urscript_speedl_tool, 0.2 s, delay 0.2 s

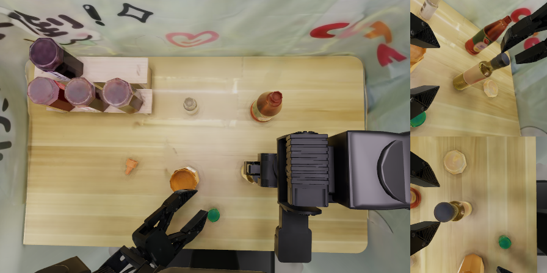R 109 592 -28, -1 100 -2, -100 -1 2, 54. L -43 647 -111, 62 57 54, 37 40 -84, 59. Camera 785, -4 100 7, 100 4 0

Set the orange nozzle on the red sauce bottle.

speedl(in_tool([-0.055, -0.070, -0.064, 0.02, 0.02, -0.73]), a=5) # right
rq_move(117) # right
speedl(in_tool([-0.155, -0.004, -0.078, -0.27, -0.29, 1.53]), a=5) # left
rq_move(109) # left
